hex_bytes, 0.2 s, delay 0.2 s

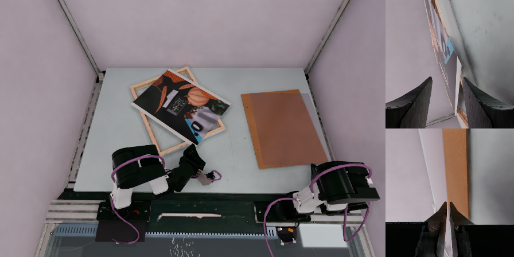R 483 914 337, 23 34 91, -8 94 -33, 3. L -21 906 416, 50 32 81, -23 95 -23, 39. Camera 959, -2 87 50, 100 2 0

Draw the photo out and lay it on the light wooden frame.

7FB82F8117F07F9807FFF8007A27EA80080080083C
